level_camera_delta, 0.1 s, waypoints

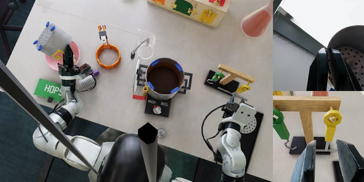R 336 795 128, 37 38 85, 91 3 -41, 25. L -233 770 304, 5 -49 87, -57 70 43, 5. Camera 936, 0 98 20, 100 0 0

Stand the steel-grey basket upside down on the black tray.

R416451513526454521499 L578467490513540538495
